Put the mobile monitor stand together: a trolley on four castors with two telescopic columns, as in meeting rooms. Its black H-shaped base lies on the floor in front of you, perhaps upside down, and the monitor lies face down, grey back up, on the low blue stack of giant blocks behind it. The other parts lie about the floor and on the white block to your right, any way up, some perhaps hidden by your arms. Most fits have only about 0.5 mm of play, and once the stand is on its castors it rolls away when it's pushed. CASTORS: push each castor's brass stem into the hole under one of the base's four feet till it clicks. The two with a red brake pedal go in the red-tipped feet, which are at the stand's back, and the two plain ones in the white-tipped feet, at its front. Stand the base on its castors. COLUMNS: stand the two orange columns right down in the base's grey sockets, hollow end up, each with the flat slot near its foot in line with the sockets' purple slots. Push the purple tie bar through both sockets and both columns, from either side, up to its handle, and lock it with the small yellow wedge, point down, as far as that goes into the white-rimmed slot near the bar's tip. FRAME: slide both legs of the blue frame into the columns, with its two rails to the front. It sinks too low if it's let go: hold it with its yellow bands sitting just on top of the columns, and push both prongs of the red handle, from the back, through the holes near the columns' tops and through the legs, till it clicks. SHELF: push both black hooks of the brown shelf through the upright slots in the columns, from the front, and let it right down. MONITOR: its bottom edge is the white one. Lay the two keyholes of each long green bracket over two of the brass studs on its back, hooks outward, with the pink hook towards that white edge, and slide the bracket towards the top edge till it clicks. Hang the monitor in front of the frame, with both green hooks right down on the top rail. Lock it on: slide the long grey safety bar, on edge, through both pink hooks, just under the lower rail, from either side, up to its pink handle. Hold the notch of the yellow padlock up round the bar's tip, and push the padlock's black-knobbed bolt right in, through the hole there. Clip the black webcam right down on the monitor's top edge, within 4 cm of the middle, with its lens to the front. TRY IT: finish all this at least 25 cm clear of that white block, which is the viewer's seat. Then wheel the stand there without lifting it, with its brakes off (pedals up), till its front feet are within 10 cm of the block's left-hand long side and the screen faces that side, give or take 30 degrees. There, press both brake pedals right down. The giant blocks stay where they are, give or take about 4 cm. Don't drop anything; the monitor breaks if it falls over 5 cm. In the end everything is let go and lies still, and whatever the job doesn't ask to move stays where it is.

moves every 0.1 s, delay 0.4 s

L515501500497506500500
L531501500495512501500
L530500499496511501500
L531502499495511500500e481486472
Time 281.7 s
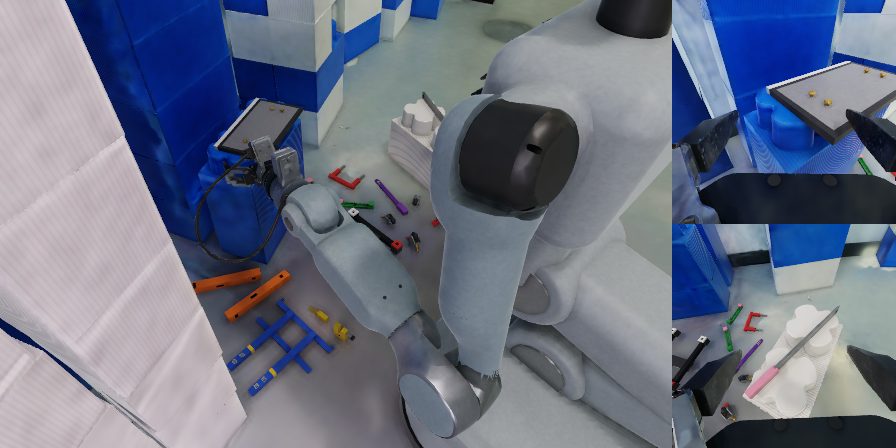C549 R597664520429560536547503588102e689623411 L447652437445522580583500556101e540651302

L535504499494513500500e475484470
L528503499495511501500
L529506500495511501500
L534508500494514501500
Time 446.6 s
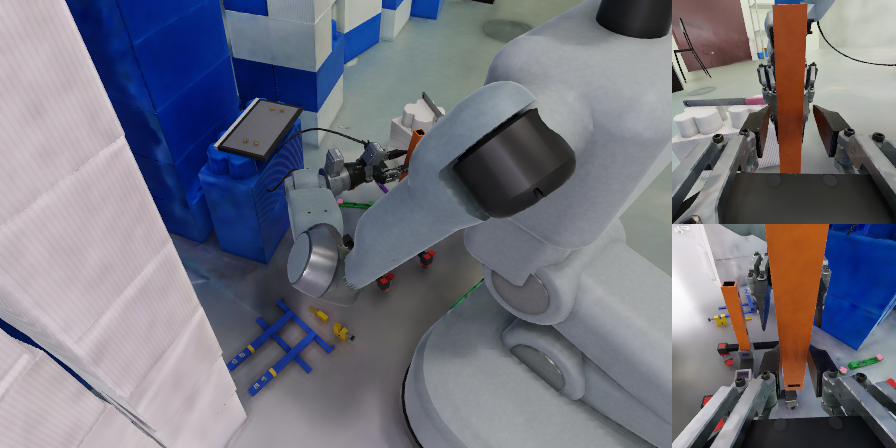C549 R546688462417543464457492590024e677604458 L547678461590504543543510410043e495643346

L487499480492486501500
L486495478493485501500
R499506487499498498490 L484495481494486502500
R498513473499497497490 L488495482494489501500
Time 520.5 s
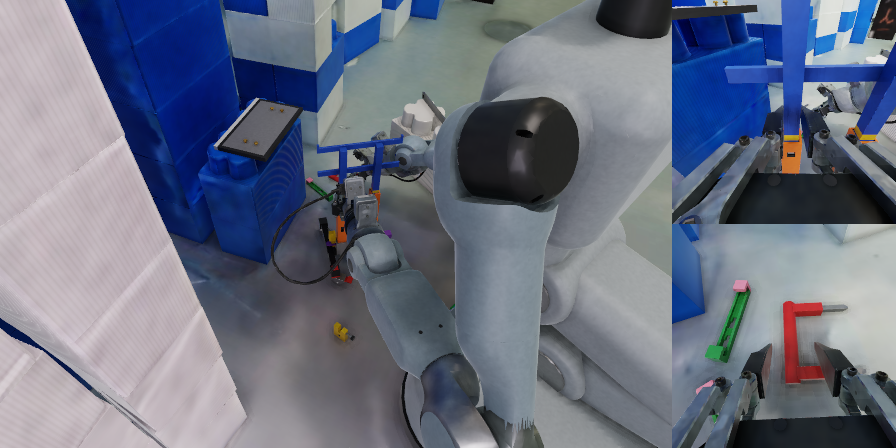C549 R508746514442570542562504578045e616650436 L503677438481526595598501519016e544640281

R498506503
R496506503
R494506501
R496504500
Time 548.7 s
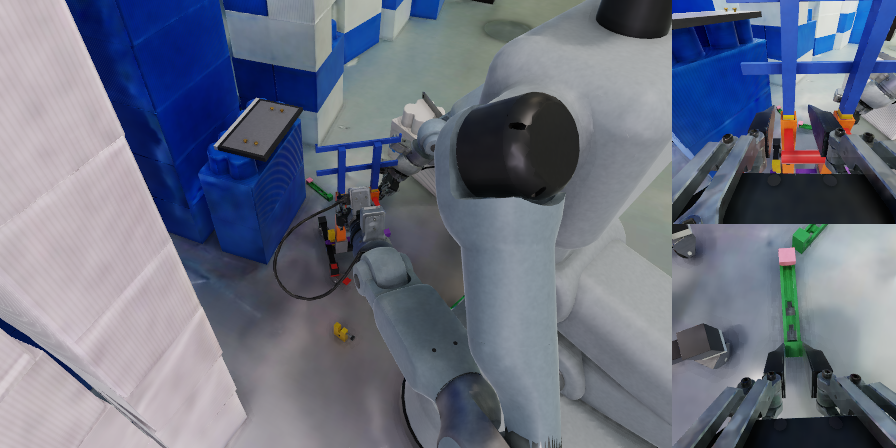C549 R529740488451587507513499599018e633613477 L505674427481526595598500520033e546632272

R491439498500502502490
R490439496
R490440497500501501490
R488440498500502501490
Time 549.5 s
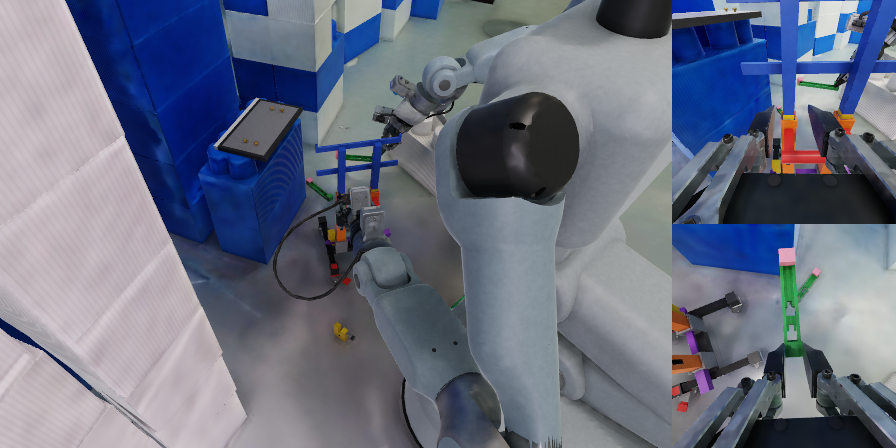C549 R525694487452587508518500598018e646595482 L505674427481526595598500520033e546632272

R479445498501502501490
R475447496501502501490e475454508
R471448499501503500490e471455506
R465454498501503500490
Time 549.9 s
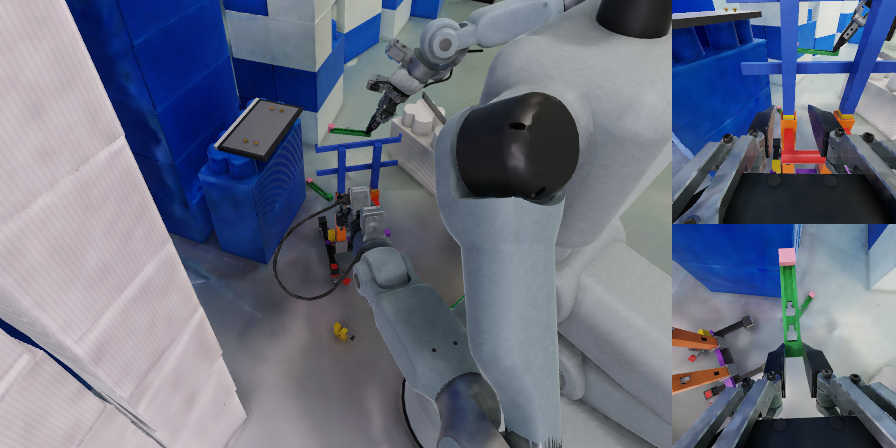C549 R519671486451587510522501597018e642580486 L505674427481526595598500520033e546632272

R460459500502504501490
R461472498501503501490
R463481498500503501490e462474498
R466487499500504500490e462472495
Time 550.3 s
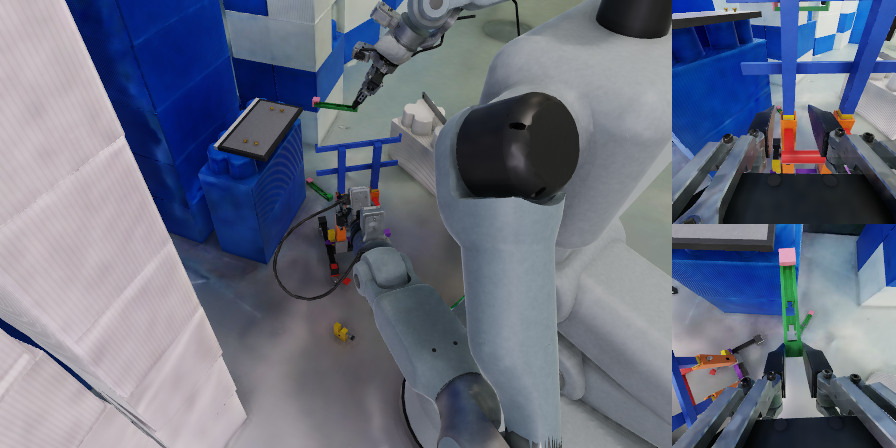C549 R507651485452587512527501596018e631565488 L505674427481526595598500520033e546632272

R480492503
R479499502
R472505499499503500490e467487493
R464505495499503500490e458485490
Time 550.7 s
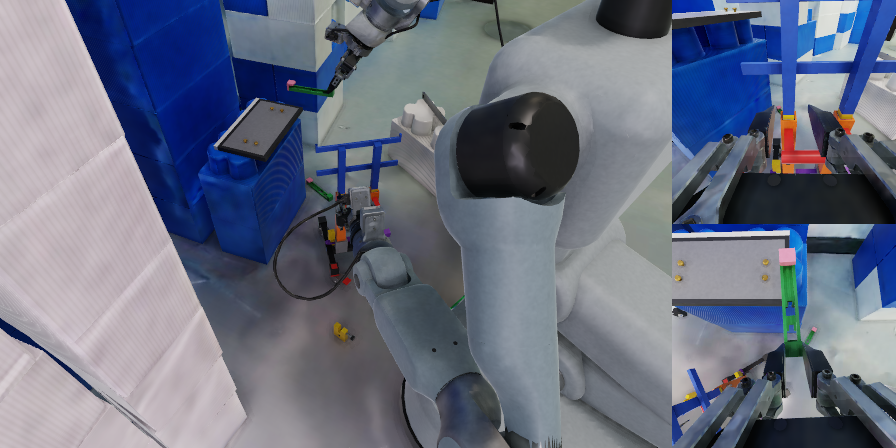C549 R492642483452586515531501595018e616557488 L505674427481526595598500520033e546632272

R479502502
R483506503500502500490
R481511500500503500490e476493492
R480513496e473491490
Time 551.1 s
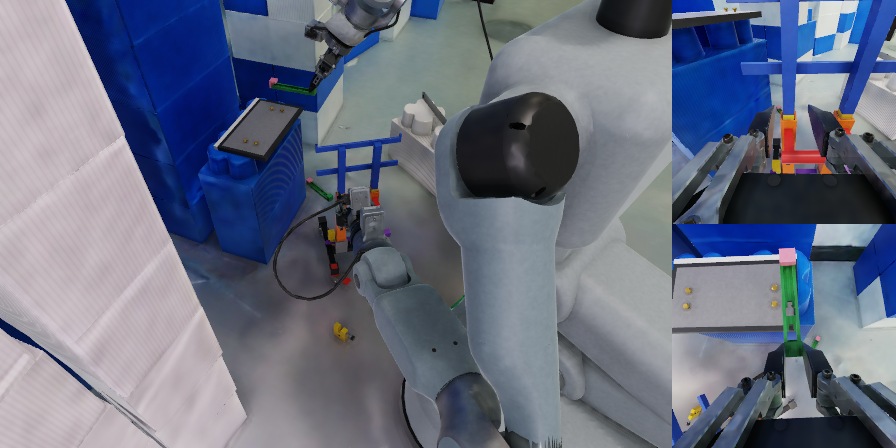C549 R480642482452586516533501594018e604553486 L505674427481526595598500520033e546632272

R485509500
R490505503
R494508500499501500490
R497511499e491495495
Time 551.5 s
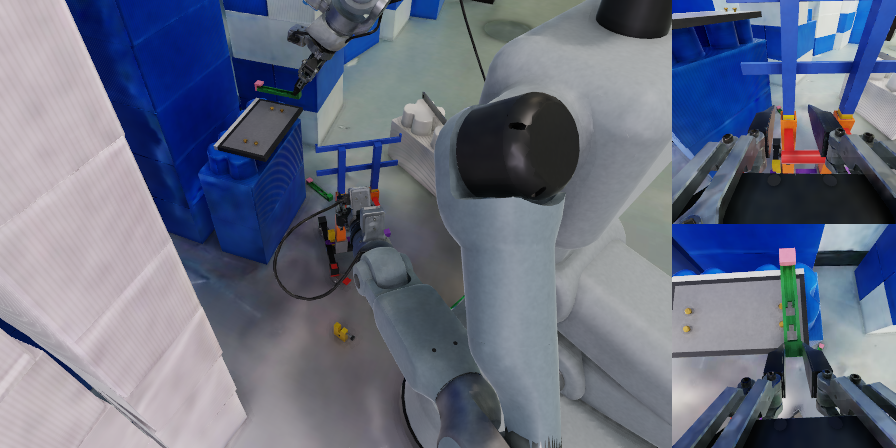C549 R472645481452586518535501594018e594550483 L505674427481526595598500520033e546632272

R499512499e491493495
R499508501
R499507501
R498508499
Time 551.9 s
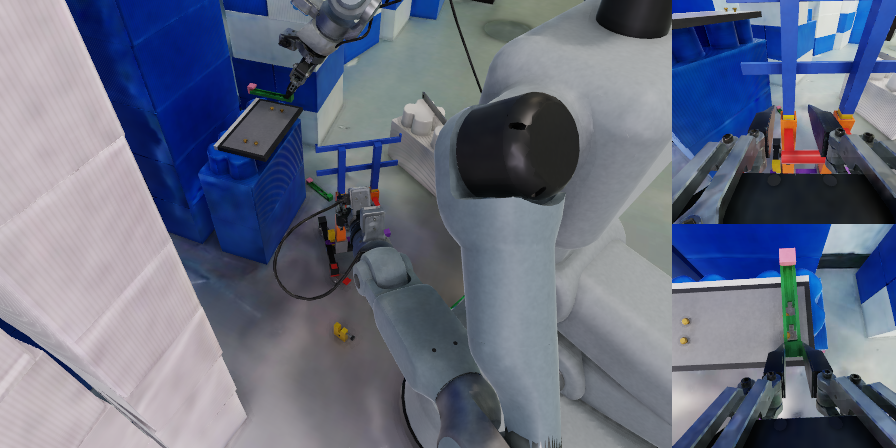C549 R469648481452586518537501593018e589550482 L505674427481526595598500520033e546632272

R499510499
R499506500
R500503500e497496498
R501502500e498495498
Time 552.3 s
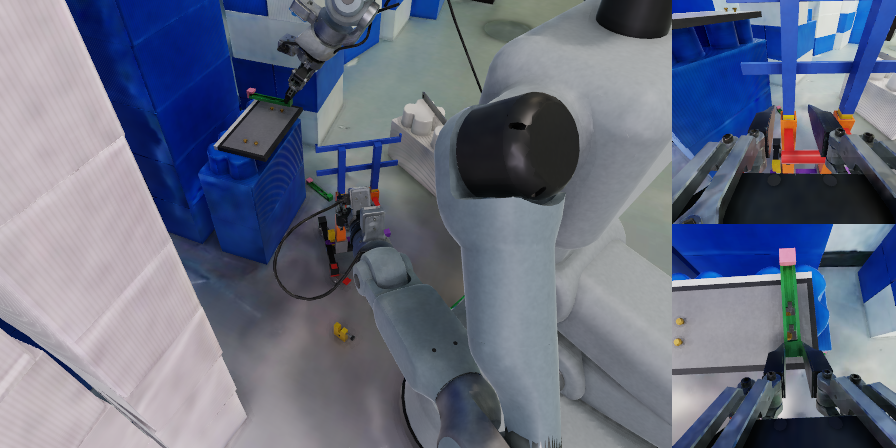C549 R468650482452586518537501593018e587549480 L505674427481526595598500520033e546632272

hold
hold
hold
hold
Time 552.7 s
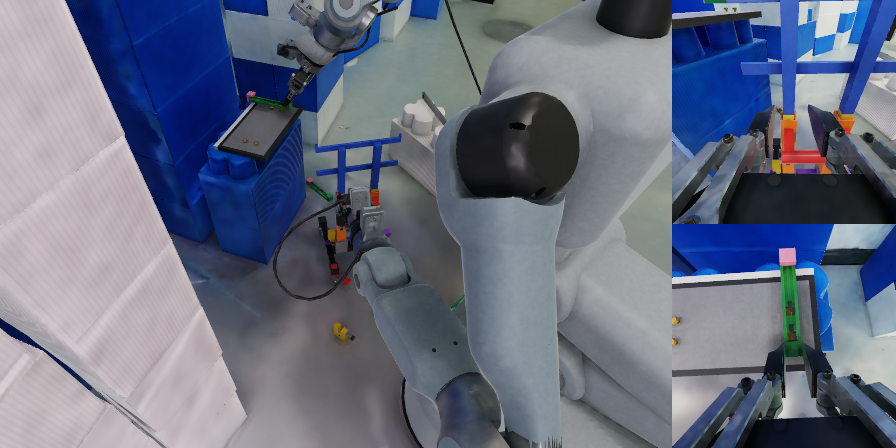C549 R468652482452586518537501593018e586549480 L505674427481526595598500520033e546632272

hold
hold
hold
R500501498
R499501496499500499490
R500501497
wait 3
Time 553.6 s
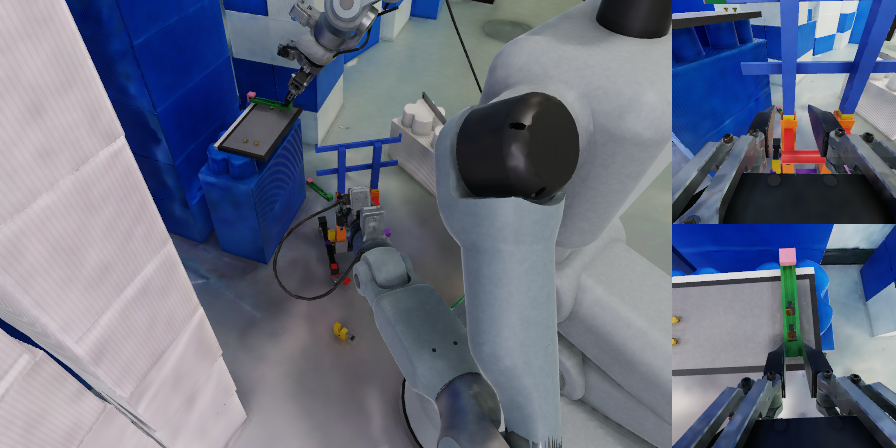C549 R468652481453586517537501593018e586548480 L505674427481526595598500520033e546632272

R499501501
R499503501501501500490
R500504500
R500504498
R501503499
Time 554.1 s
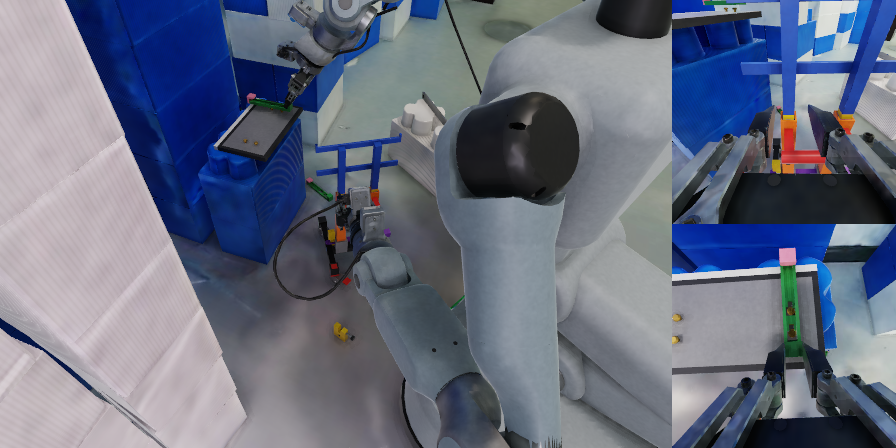C549 R468652481453587517537501593018e585548480 L505674427481526595598500520033e546632272

R500503499e497495497
R500503499e496495497
R500502500
R500502500
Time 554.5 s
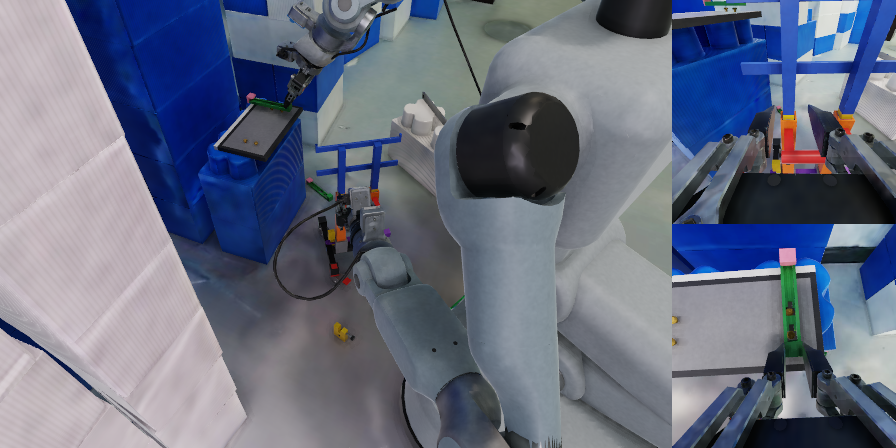C549 R468653481453586518537501593018e585548479 L505674427481526595598500520033e546632272

R500502500
R500503500
R500504500
R501505500
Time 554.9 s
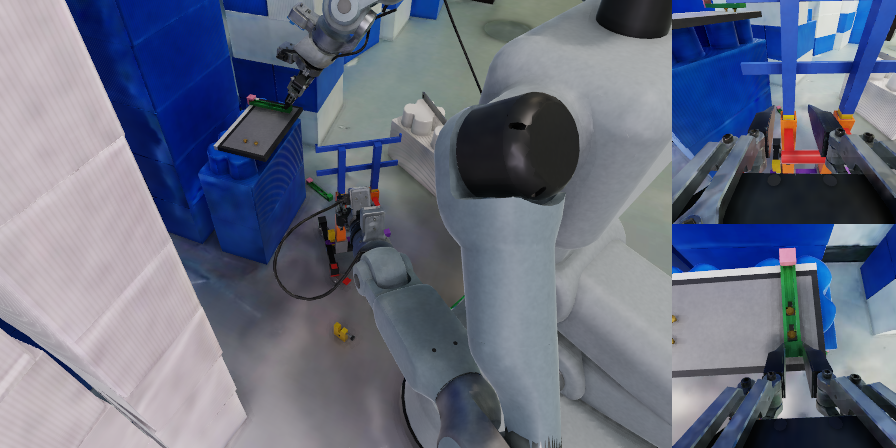C549 R468654481453586518537501593018e584548479 L505674427481526595598500520033e546632272

R501506500
R501506500
R501506500
R501504500
R501503500
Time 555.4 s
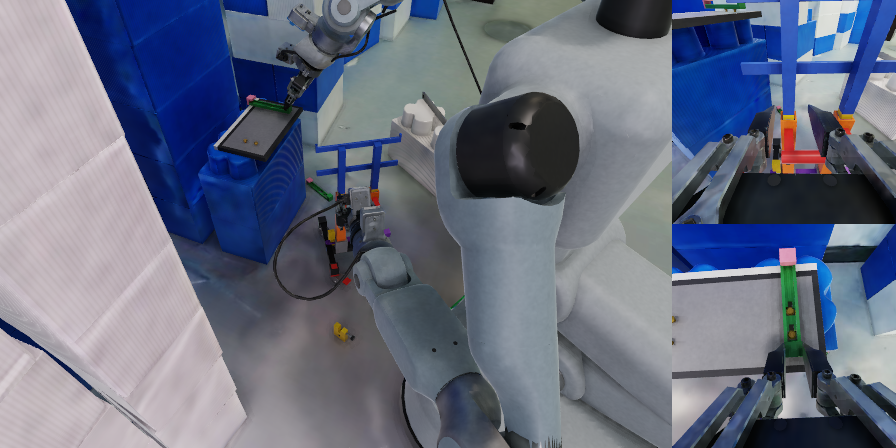C549 R468655481453586518537501593018e584548479 L505674427481526595598500520033e546632272

R501503500
R501503500
R501503500
R501503499
